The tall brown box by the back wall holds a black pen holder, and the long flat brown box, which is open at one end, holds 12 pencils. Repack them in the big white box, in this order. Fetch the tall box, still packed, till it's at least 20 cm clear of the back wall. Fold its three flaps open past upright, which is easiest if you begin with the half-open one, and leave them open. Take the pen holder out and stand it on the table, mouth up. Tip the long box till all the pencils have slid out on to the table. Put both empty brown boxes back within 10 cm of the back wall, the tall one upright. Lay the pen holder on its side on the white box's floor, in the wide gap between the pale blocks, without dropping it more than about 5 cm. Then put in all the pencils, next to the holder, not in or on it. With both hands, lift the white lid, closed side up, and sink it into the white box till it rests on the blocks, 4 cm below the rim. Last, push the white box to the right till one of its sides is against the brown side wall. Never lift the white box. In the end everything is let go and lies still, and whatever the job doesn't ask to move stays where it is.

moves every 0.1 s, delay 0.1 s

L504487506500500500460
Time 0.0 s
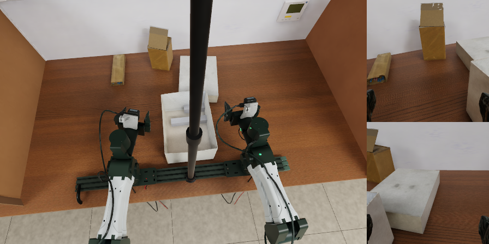C563 R554677369479508598598506520094 L451678359512508599598513487093

L509474512500499500460
L513465520500499500477
L513452524504498500500
L512456530504497499500
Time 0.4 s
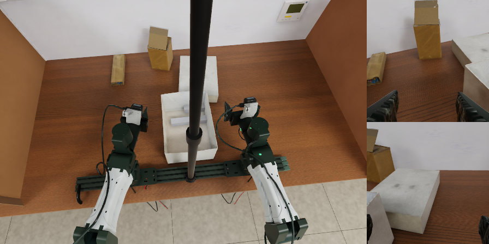C563 R554677369479508598598506520094 L455675363514512598598513484052

L513464534503497499500
L514473538503496499500
L514478540503495499500
L514482541503494500500
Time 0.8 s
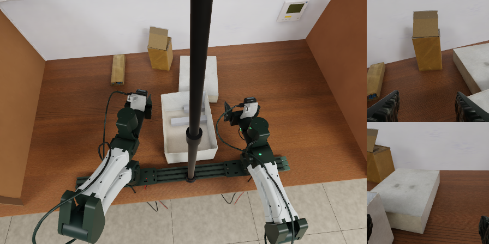C563 R554677369479508598598506520094 L459669375513513598598515486051

L513484542503493501500
L513486543504491502500
L512485544505489504500
L511486544505487505500
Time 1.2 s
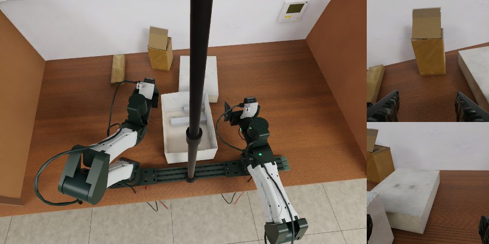C563 R554677369479508598598506520094 L464670388506515599598518491051

L510486544505486507500
L510485544505484508500
L511486543505483508500
L511485543506482509500
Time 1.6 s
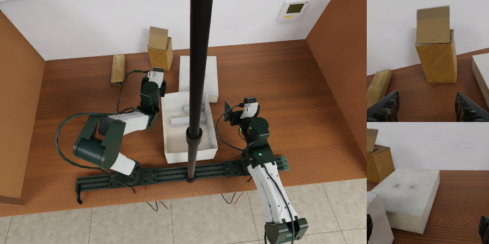C563 R554677369479508598598506520094 L467672402493515599597526503051

L510486543506482509500
L510486542505482509500
L511486541505482509500
L513485540505483509500
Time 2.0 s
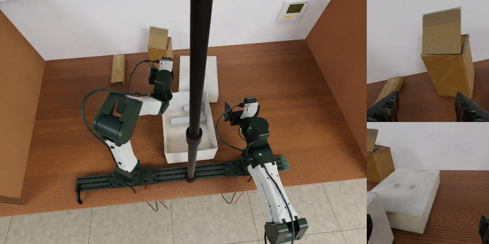C563 R554677369479508598598506520094 L471671417476511596592535519051

L513488540504484509500
L514490539503485508500
L515491539502486508500
L516493538501488507500
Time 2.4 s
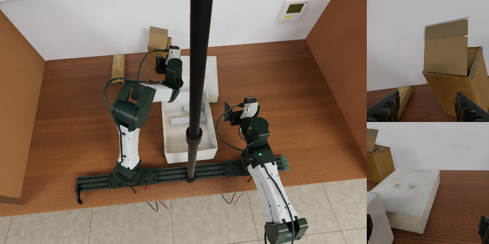C563 R554677369479508598598506520094 L474670431461505592584542534051

L517494538501490507500
L512494524501493505500
L512495522501495504500
L512495523501496503500
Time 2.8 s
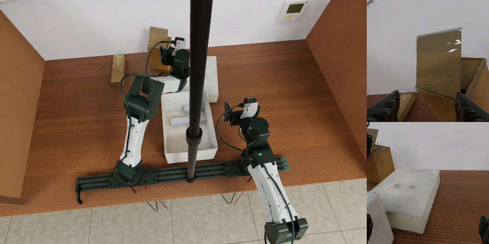C563 R554677369479508598598506520094 L477670442452503588578548541051

L514496525502496502500
L510499517501497502500
L508499514
L507497514
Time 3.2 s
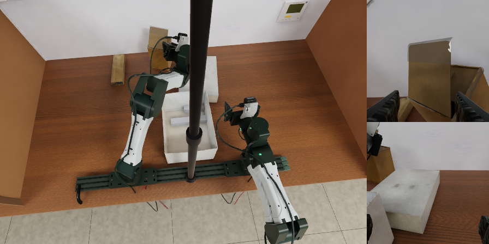C563 R554677369479508598598506520094 L480670449449501586575550543051

L507495515
L505497513
L503498512501498501500
L503499512
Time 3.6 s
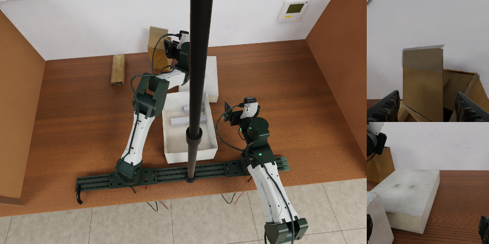C563 R554677369479508598598506520094 L481670452449501586575550544051

L503499512
L503499512
L502498509
L501498506
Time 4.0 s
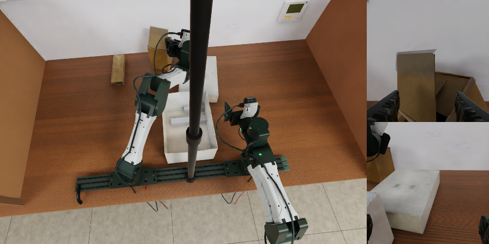C563 R554677369479508598598506520094 L482670455449501586574551544051

L500498504
L500498504
L500498504
L500499503
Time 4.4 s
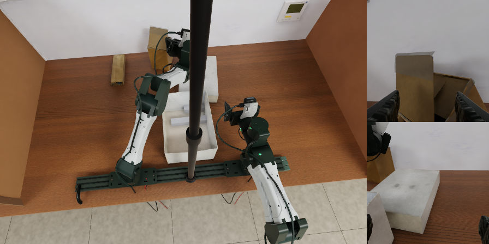C563 R554677369479508598598506520094 L483670456448500586574551544051

L499500502
hold
hold
hold
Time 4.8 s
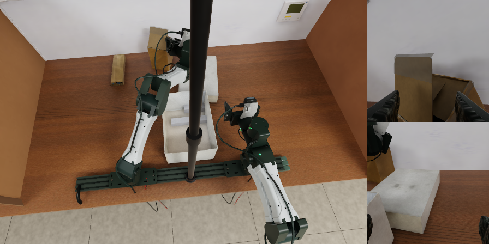C563 R554677369479508598598506520094 L483670456448500585574551545051

hold
L491499512501498500500
L484498523501497500500
L477499530500496500500
L475499530500496499500
L485498521
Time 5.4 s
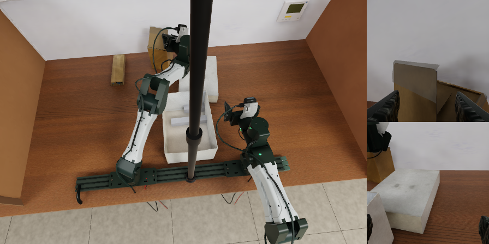C563 R554677369479508598598506520094 L477670464444500583571551548051

L491495508504498496500
L494493498505496494500
L494491491507494491500
L494491487508493489500
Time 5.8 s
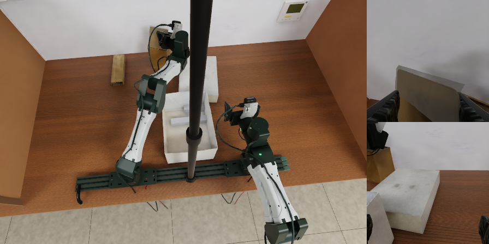C563 R554677369479508598598506520094 L471669467439500580569549553051

L496492488508494491500
L499492487509494489500
L502492485510494488500
L504492484512493487500
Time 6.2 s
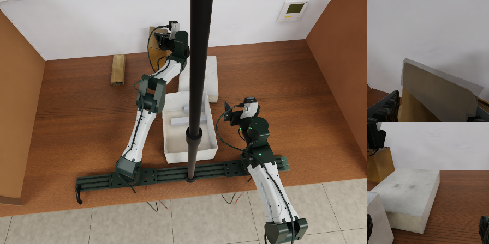C563 R554677369479508598598506520094 L468669465434500575568541561051

L507492487509496490500
L510492487510496490500
L512492487512496488500
L513493486513495487500
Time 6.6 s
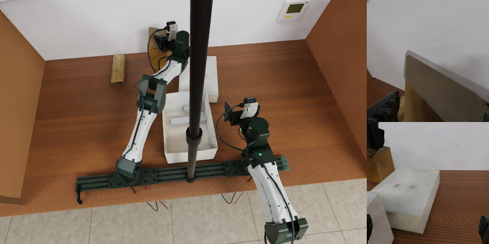C563 R554677369479508598598506520094 L467669462428500570567530568051

L513493489511497489500
L512495492508498492500
L510498495505500495500
L510498496503501497500
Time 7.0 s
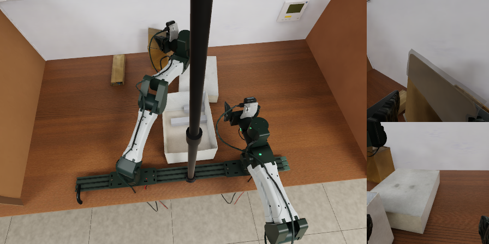C563 R554677369479508598598506520094 L468667460425500566565519574051

L510500497502501498500
L511500497
L510500498
L507500499
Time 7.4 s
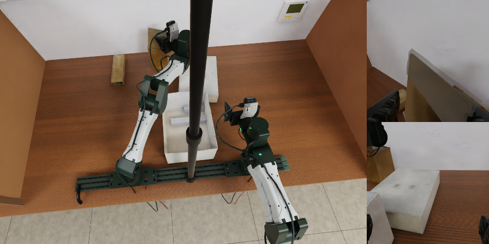C563 R554677369479508598598506520094 L469667459425500566565516574051

L503500500
hold
hold
hold
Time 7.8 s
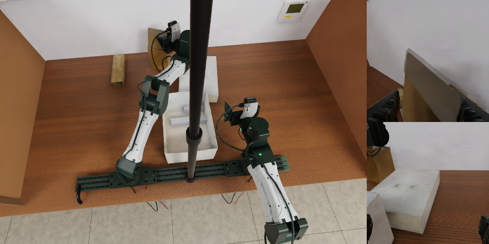C563 R554677369479508598598506520094 L471666459426500567566515574051

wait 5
L499500500500500500495
L499500500500500500495
L499500500500500500494
L499500500500500500494
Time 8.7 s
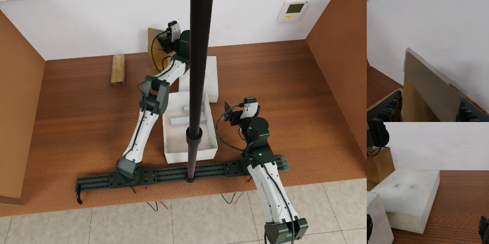C563 R554677369479508598598506520094 L471667459426500567566515574046

L499500500500500500494
L499500500500500500494
L499500500500500500494
L499500500500500500494
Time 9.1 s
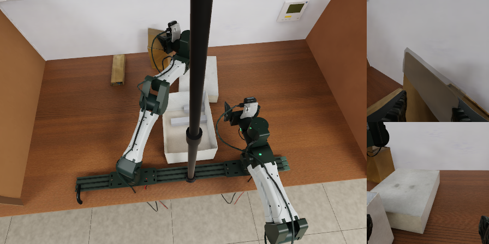C563 R554677369479508598598506520094 L471667459426500567566515574037

L499500500500500500494
L499500500500500500494
L499500500500500500494
L500500500500500500494
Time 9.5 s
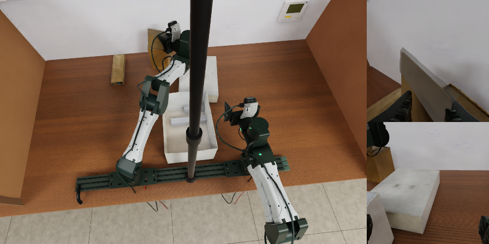C563 R554677369479508598598506520094 L471667459426500567566515574028

L500500500500501500494
L500500500500500500494
L500500500500500500494
L500500499500500500494
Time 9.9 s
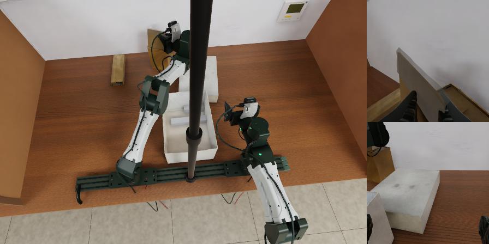C563 R554677369479508598598506520094 L471667459425500567566515574020

L500500500500500500494
L500501500500501500494
L501500500500501500495
L501501500499501500495
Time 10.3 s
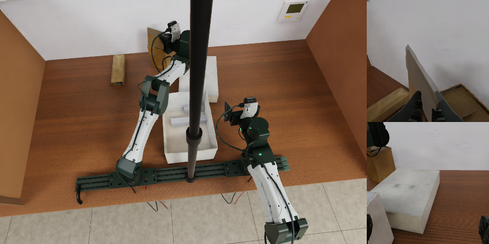C563 R554677369479508598598506520094 L470667459425500566565515574013

L501500501499501501495
L500499501500501500495
L501499500500501500495
hold
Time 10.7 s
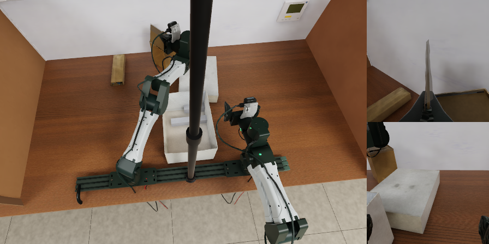C563 R554677369479508598598506520094 L471667459425500566565515574002

hold
hold
hold
L500498500500500500507
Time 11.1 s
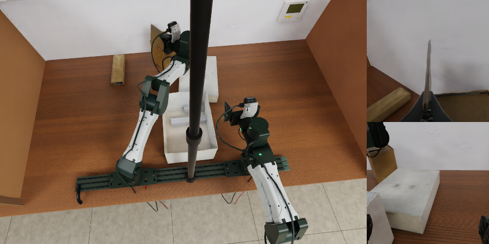C563 R554677369479508598598506520094 L471667459425500566566516574002

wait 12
L500499500500500500490
hold
hold
hold
hold
L493498495500504500499
L487497490500508500499
L482498485500512500499
L478497484501513500499
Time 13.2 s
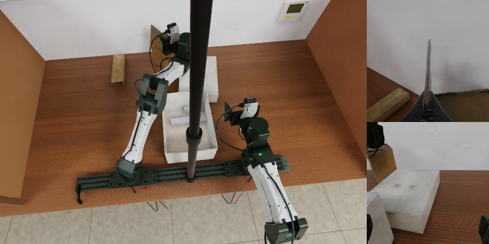C563 R554677369479508598598506520094 L470667456430500571570517569002

L474496480501516500499
L472495476501519501499
L473495472501521501499
L477494471501522501499
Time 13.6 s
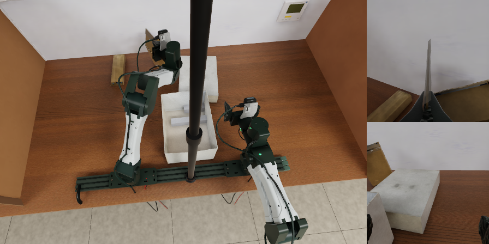C563 R554677369479508598598506520094 L461668448442501581580517557002

L483494469501523501499
L486494468501524500499
L489495466502524500499
L491496464502524500499
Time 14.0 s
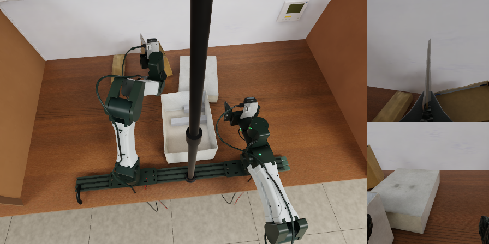C563 R554677369479508598598506520094 L453668437461502592591517538002

L494497463502524501499
L497497461501523501499
L500498461501522501499
L502498460502522501499
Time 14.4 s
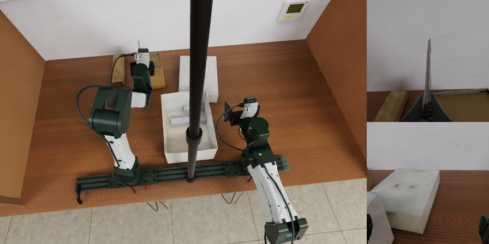C563 R554677369479508598598506520094 L450667424482502598597516517002

L505498465502520501499
L507498469502518501499
L505498474501516495499
L501498477501514489499
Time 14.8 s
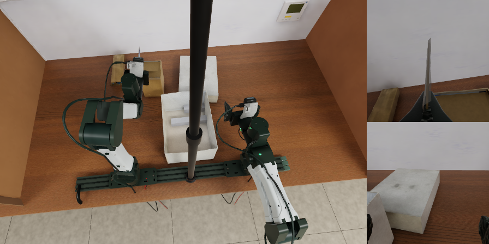C563 R554677369479508598598506520094 L449667413499503600599515500002

L495498485500511482499
L491499491499509477499
L490501496498507474499
L490502497498506473499
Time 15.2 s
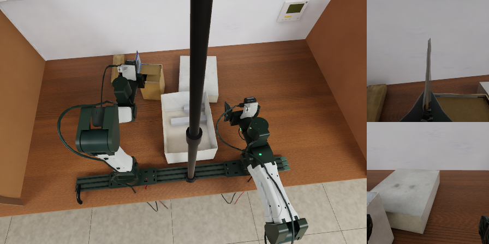C563 R554677369479508598598506520094 L446667410508502600600499492002

L491503498498505472499
L490505499497504472499
L488509500496504472499
L487511501496503472499
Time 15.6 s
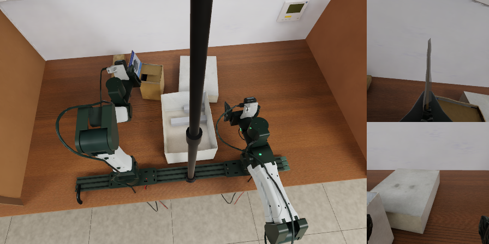C563 R554677369479508598598506520094 L442666409512500599595473488002

L488512502496504471499
L490513502496504471499
L490514502496504471499
L491514502496504471499
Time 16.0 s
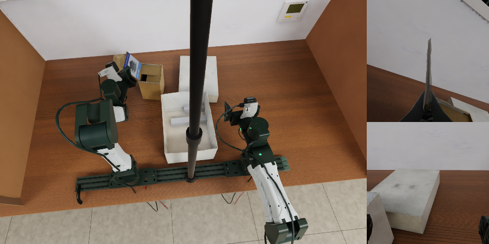C563 R554677369479508598598506520094 L438668410514499599584448488002

L491515502495504471499
L492516502495504472499
L493516502496504472499
L494516503496504472499
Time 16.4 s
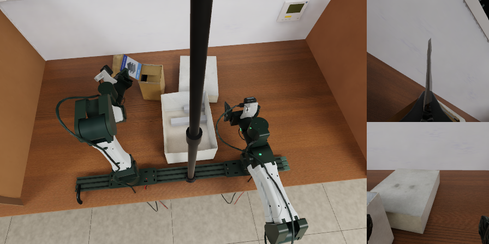C563 R554677369479508598598506520094 L434671410515498599566426488002

L494517503496504472499
L494517503496504471499
L495516503496503473499
L496514503496503476499
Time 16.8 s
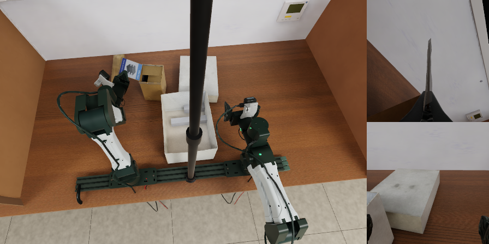C563 R554677369479508598598506520094 L432676410517496598543411489002

L497511503497503480499
L497510503498503482499
L497510502498502482499
L497510502498502483499
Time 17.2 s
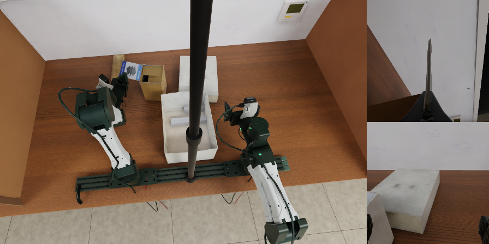C563 R554677369479508598598506520094 L431680411517495598524403491002

L497508502499502486499
L498505502500501491499
L498503502500501495499
L498501502
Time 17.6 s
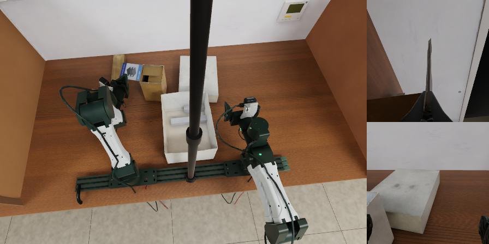C563 R554677369479508598598506520094 L430682411518495598511401492002

L498501502
L498501502
L498501502
L498500501
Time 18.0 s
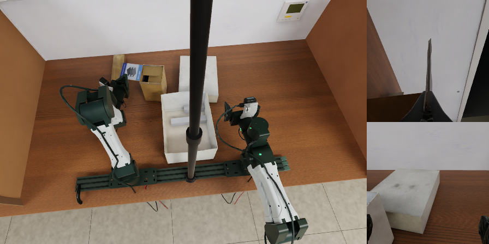C563 R554677369479508598598506520094 L430682411519494598509401492002

hold
hold
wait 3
L499499501501499500540
L499499501501499500540
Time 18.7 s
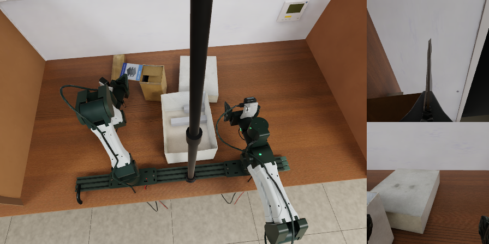C563 R554677369479508598598506520094 L430682411519493598509401492010

L499501500500499500540
L500503499499500500540
L501503499499500500540
L501502499499500500525
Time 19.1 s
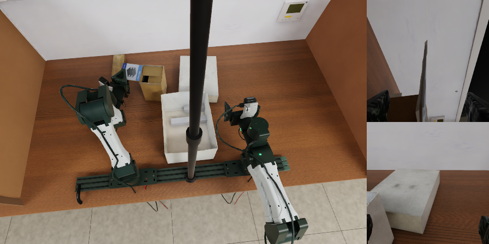C563 R554677369479508598598506520094 L430681411519492598510401490076

L500502499499500500510
L500502499
L501502499
L501502499
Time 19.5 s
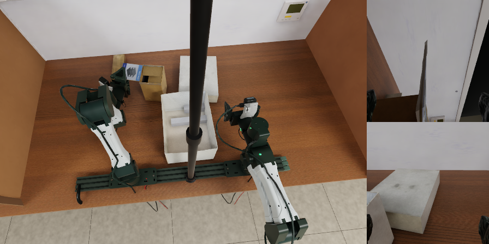C563 R554677369479508598598506520094 L430681411519492598510401490093

L501502499
L500502499
L500502499
L500502486492499500500
L499502472486498500500
L504483469485497502500
L509462476488497505500
L518451488488496506500
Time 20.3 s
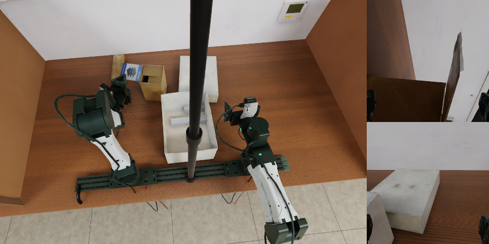C563 R554677369479508598598506520094 L431687404517517597504401517093

L525446498488496506500
L528439510490497507500
L525435515492495507500
L523448518492494506500
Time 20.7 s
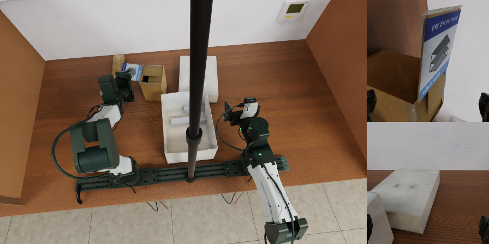C563 R554677369479508598598506520094 L440678401516544589505410543093

L521462519493494504500
L517473519494494502500
L514487517494494501500
L512493515495495500500
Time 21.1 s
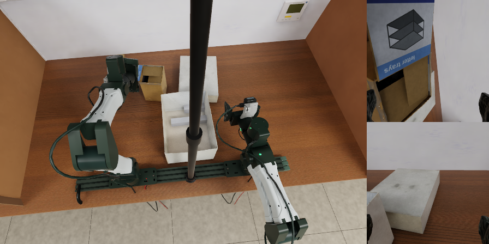C563 R554677369479508598598506520094 L447670405511556582508417555093

L511492513497496500500
L510491512498497500500
L510490511499498500500
L510490511499498499500
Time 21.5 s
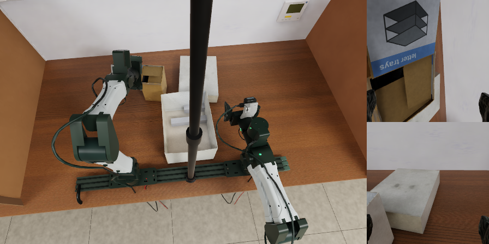C563 R554677369479508598598506520094 L449671408508562578508422562093

L511491510499498499500
L511491510499498499500
L509491508
L506490507
